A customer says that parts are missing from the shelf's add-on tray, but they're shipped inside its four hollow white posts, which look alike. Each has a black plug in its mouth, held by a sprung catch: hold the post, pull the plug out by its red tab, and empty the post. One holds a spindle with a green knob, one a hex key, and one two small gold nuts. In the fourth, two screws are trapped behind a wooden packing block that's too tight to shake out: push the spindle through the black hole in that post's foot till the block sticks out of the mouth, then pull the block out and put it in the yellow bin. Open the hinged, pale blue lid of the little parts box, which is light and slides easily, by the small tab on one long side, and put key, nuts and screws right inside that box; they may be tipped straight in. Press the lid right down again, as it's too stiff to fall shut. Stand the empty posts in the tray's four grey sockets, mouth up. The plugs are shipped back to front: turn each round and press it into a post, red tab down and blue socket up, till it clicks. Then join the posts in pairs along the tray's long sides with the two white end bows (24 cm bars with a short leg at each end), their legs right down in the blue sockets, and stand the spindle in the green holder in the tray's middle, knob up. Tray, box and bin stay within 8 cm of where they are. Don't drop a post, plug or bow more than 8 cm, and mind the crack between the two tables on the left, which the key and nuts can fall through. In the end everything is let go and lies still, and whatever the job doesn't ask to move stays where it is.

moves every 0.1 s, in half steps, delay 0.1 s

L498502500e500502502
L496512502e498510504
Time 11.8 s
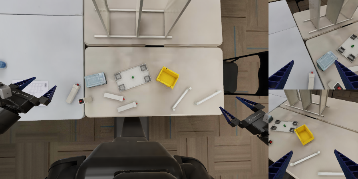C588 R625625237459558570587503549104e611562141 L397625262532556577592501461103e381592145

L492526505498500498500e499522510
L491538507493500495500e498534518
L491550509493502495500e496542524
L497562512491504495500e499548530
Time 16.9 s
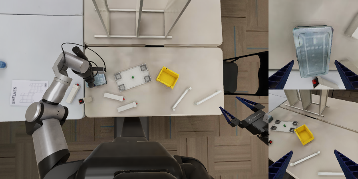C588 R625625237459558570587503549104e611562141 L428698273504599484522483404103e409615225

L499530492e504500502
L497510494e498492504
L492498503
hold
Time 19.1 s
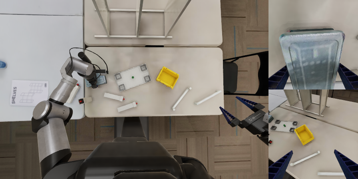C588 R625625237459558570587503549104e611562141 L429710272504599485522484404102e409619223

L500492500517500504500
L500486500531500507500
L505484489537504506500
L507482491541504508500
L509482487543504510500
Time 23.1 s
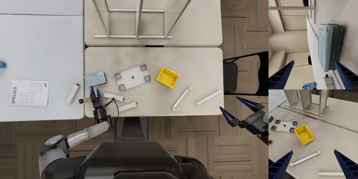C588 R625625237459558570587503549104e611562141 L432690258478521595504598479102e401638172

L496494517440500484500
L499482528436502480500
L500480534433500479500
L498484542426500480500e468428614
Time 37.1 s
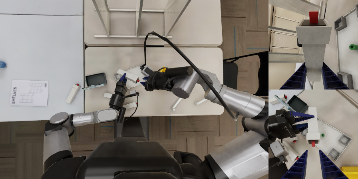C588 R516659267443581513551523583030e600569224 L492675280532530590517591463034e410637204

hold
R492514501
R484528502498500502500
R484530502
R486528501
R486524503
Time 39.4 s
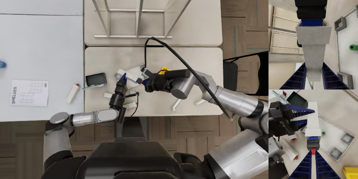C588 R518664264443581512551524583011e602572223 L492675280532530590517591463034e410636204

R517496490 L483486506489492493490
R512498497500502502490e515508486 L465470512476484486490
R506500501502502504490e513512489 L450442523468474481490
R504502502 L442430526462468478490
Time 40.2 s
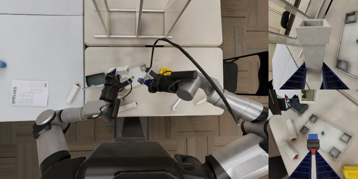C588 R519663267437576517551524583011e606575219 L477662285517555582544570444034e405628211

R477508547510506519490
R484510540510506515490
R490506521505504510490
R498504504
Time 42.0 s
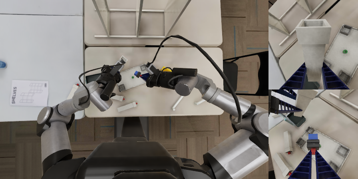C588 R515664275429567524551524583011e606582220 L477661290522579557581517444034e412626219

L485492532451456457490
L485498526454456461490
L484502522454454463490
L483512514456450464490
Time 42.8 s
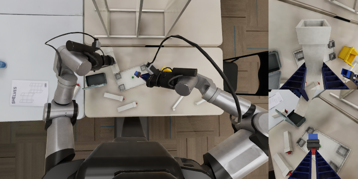C588 R515664275429567524551524583011e606582220 L471664295539589525586455524034e417623225

L476544486464436486490
L474552479465436490490e490516481
L473556475463434494490e486514481
L469562471464434498490
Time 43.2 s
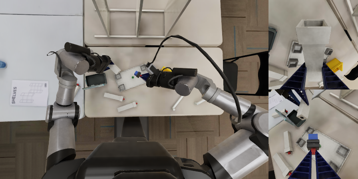C588 R515664275429567524551524583011e606582220 L467672293537591521561460568034e417626222

L473564469464434500490
L472564467462434500490
L472562467462434500490
L473560469464436500490e495508488
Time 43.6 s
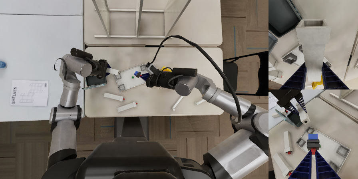C588 R515664275429567524551524583011e606582220 L462685287529595512517483597034e418630219

L475558470466440500490e493504491
L476544478476456500490
L486532481484472500490
L493516491492486499490
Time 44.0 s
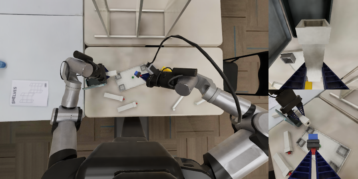C588 R515664275429567524551524583011e606582220 L457694282527596502479503598034e418632217

L496508496
L498504498
hold
hold
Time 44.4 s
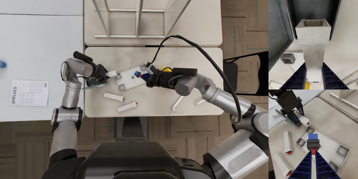C588 R515664275429567524551524583011e606582220 L457695281527596501476506597034e418632217

hold
L494498499503500486490
L492494497507500469490
L479496496507498467490
L483496496507498467490
L486492497505498475490
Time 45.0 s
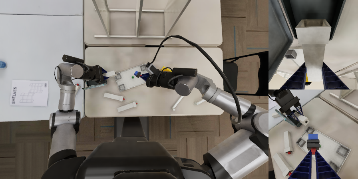C588 R515664275429567524551524583011e606582220 L456694281550586506478506597034e414634212

L486492497502498482490
L490490499504498483490
L488492499504498483490
L488490497504500483490e483494492
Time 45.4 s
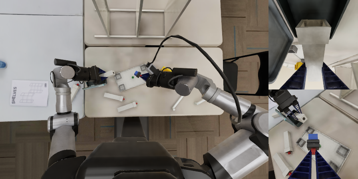C588 R515664275429567524551524583011e606582220 L455691280561579509479505598034e412635209

L488488499504498483490e483494494
L487494495502498484490
L490492497502500482490
L490490497504500483490
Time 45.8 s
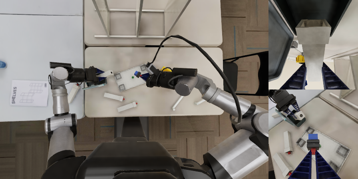C588 R515664275429567524551524583011e606582220 L453689279571569511479505598034e410634208

L492486501504498483490
L492488497502498484490
L492492497502500484490
L498494500503500492490
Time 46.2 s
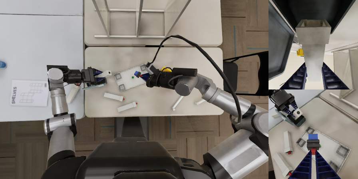C588 R515664275429567524551524583011e606582220 L452687279578561513479505598034e410634208

L506494503
L510494503
L510496503
L510498503
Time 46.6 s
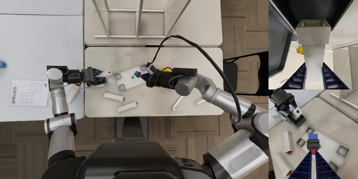C588 R515664275429567524551524583011e606582220 L453685280580559515479504598034e410634208

L512498503e494496501
L512496503e494496501
L508498499
L504500500
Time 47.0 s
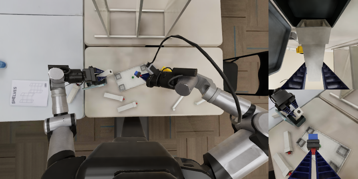C588 R515664275429567524551524583011e606582220 L455685281580559515479504598034e410634208

hold
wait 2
R520502502500506498490 L516486502
R541504504500512496490 L531472507
R571506509499518492490 L535470508502504502490
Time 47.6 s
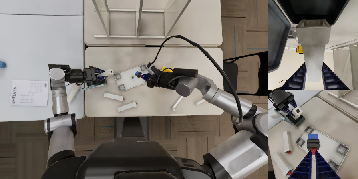C588 R519665275431568527555524580011e608580218 L458682281580559514479505598034e410634208

R590508511501522490490 L529478505502504504490
R592508513501522492490 L525486507509510511490
R585508509499520492490e526492459 L521496508514514521490
R563506506499516494490e519498468 L525498511522524536490
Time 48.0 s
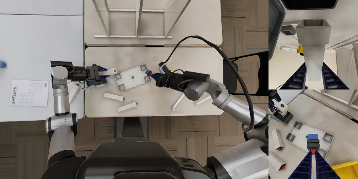C588 R538666278441572537568520570011e612576211 L463680282575565513485498599034e411634210

R540504502500512496490 L531500513529532547490
R518500502 L540496516534536553490
R506498501 L542498514534538555490
R500496502 L542496516534540555490
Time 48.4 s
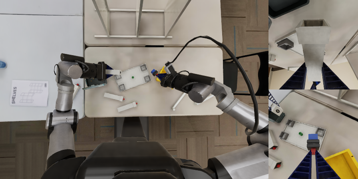C588 R543667278444573539572519566011e614576208 L470681285548587515514476596034e414631215

L542498514534540557490
L546498513534540557490
L548498513534542555490
L544498514534540555490
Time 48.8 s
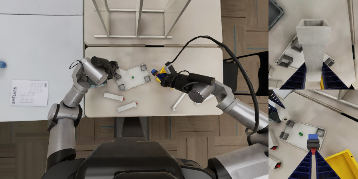C588 R543667278444573539572519566011e614576208 L477682289514595529552468579034e422627224

L544500514532540557490
L544500514532540557490
L542500514532538557490
L536502514532536555490e567478523
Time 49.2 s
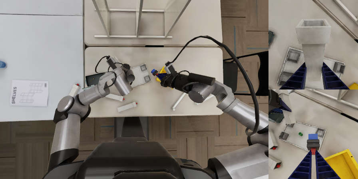C588 R543667278444573540572519566011e614576208 L486682292486585551583481553034e435624230

L536502514529534551490e564478520
L521500512522524538490
L515498507515516525490
L503498506507506513490
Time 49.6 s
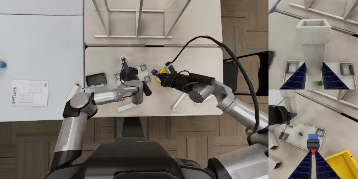C588 R543667278444573540572519566011e614576208 L491683294477571567594498535034e445622232

hold
L496498504
L498498502
hold
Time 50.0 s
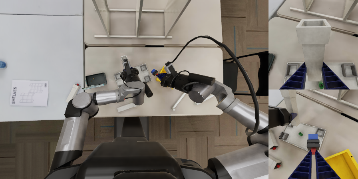C588 R543667278444573540572519566011e614576208 L492683295475568569594500534034e446623231

hold
L481502488515500507490
L461506476529500511490
L447520457536502514490
L441518456542502516490
L441520454540502516490
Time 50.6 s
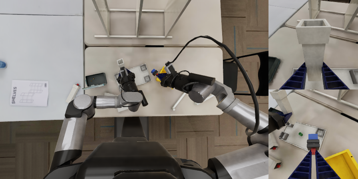C588 R543667278444573540572519566011e614576208 L482683289470543585594499534034e443628228

L441520456538502516490
L459516468525500511490
L478514480513500507490e493532467
L491512493506500503490e493528469
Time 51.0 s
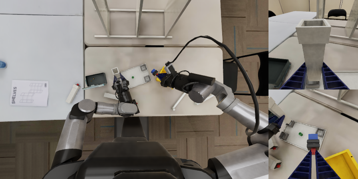C588 R543667278444573540572519566011e614576208 L474684284469521593595499532034e440634221

L489524493
L496520496
L498522498
L500526498e503522472
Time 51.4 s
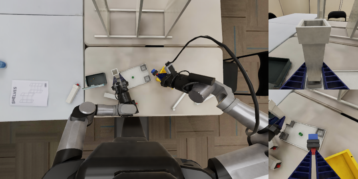C588 R543667278444573540572519566011e614576208 L473688283468521592594500533034e440638218

L498528498e502526466
L493536495
L497546494
L497542492494500499490
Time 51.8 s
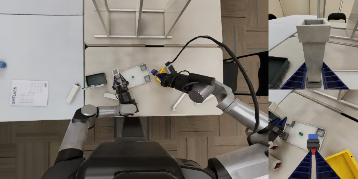C588 R543667278444573540572519566011e614576208 L473692284468519593594499533034e441641214

L495518492
L498504498
L498504498
L498502498
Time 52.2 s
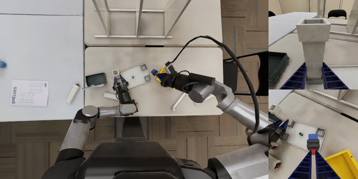C588 R543667278444573540572519566011e614576208 L473696283468521592594500533034e442642212

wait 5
L500500500500500500522
L500500500500500500522
L500500500500500500517
hold
hold
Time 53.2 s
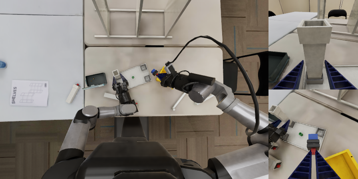C588 R543667278444573540572519566011e614576208 L473696283468521592594500533054e442642212

hold
hold
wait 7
R486494501514488497490 L509492475
R472486505525474491490 L517482450
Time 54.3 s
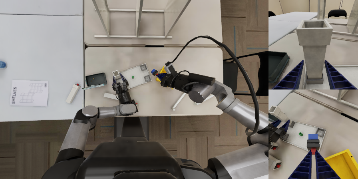C588 R542666278444573540571517568011e614575208 L473695282467521592594500533054e442642212

R454478503539460486490 L528486443487502491500
R442472506551450485490 L533488448476504482500e466512477
R436472501551448485490 L535486454459508468491e439508478
R442474504550452483490 L537492450443510456491
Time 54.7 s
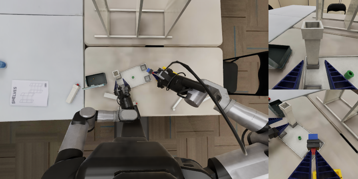C588 R532661280438564545542479588011e613576209 L479693270474542587595496531050e435643210

R454480501535464488490 L544480455441510452494
R470488497521476494490 L545478453439510452500
R486494501512490497490e502512500 L544470463443508450500e457492490
R494500499e502512498 L543468471443506450500e467492493
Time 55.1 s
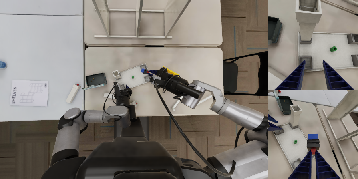C588 R525657281433559545523459588011e613577211 L488690259502582557592477530045e424640209

R498504496 L537458492447496449500
R498502498 L535446512451488451500
L534436535455482450500
L535424551458476448500
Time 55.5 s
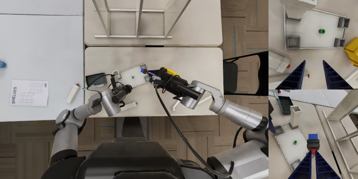C588 R525657281433559545523459588011e613578210 L496682257530592526581461545045e421638211

L533414571460466448500e508474537
L535406583460460448500e512470543
L529406587463462452500
L530410581463464454500
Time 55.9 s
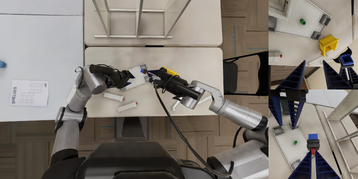C588 R525657281433559545523460588011e613578210 L505661272564577510544454577045e424634218

L522434562472472467500
L516456543484482478500
L510478519491492489500
L505492506
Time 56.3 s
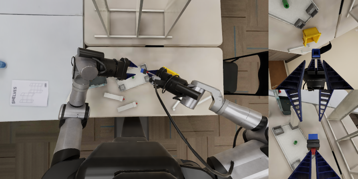C588 R525657281433559545523460588011e613578210 L508651282575565510524460588045e428632222

hold
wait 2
L516510502502500502500
L531522505
L536530502
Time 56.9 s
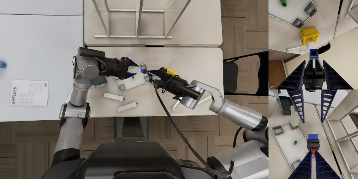C588 R525657281433559545523460588011e613578210 L511653282575566510523459588045e430632222

L535530504
L530526503
L526522501
L514514501500500502460e497494506
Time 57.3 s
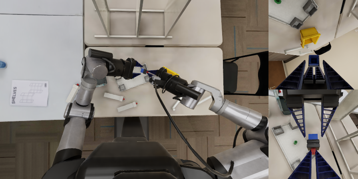C588 R525657281433560545523460588011e613578210 L518658283575566510524459588045e434632223

L504506500500500502460e490492505
L498502502500500502470
L498502502500500500477
L498502502500500500477
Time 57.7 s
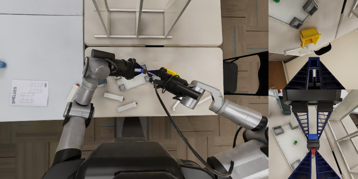C588 R525657281433560545523460588011e613578210 L518658283575566510524460588024e433632223

L498502500500500500477
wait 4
R500500500500500500518
R500500500500500500518
R500500500500500500513
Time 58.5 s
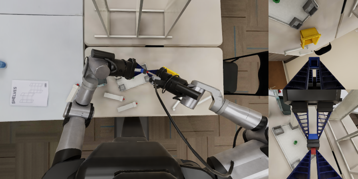C588 R525657281433560545523460588026e613578210 L518659283574566510524460588024e433632223

hold
hold
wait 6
R517482488
R536464476
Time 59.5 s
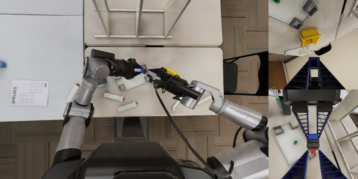C588 R526656279433560544523460589028e613576209 L518659283575566510524460588024e433632223

R538460478
R530466479
R517482488 L492496501512510503490
R506496497 L486494501525520505490e479484508
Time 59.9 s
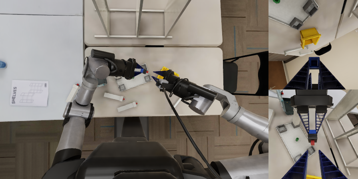C588 R532649276433559545523459588028e615569203 L518659283575566510527457586024e432631224

L474492503539534510490e469478511
L468492501550544513490
L464490504554544515490
L464488502556546514490
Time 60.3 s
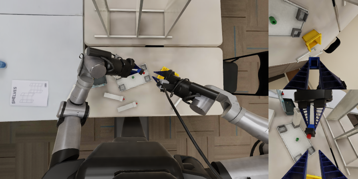C588 R532649276433559545523459588028e616568202 L511657284572568512553435555024e427628225

L464488500554548515490
L464490502554546515490
L464488502556546512490
L464490502556548512490
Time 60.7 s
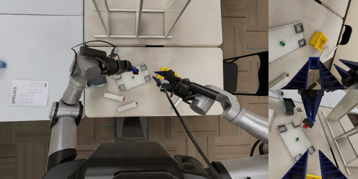C588 R532650276433559545523460588028e616568202 L505655284570570515569428509024e421625225

L464492502554546515490
L464490500554546515490
L464490500554546515490
L464492500554546513490
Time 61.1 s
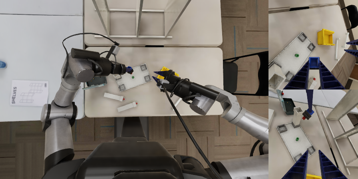C588 R532650276433560545523460588028e616568202 L496652284569570519568447450024e413623223

L464490500554546513490
L462490502554546513490
L466490501552544513490
L466492501547538511490
